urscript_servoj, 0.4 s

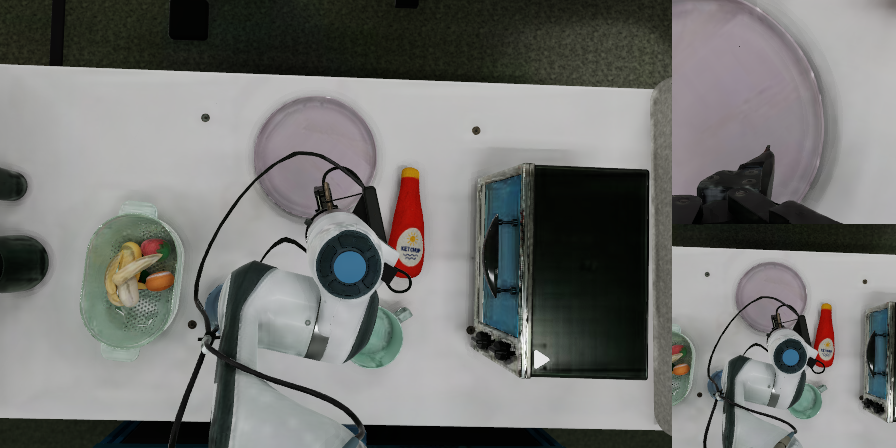R joints 13 17 -10 -138 19 164 62, 542 19 109, 15 2 -99, -96 -25 -15, 82. Camera 504 28 935, 4 -2 -100, 2 -100 3
servoj([0.2293, 0.2934, -0.1667, -2.4109, 0.3279, 2.8543, 1.0886])
rq_move(2)

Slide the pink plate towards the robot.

servoj([0.2807, 0.2921, -0.1822, -2.4210, 0.3502, 2.8845, 1.2328])
rq_move(1)
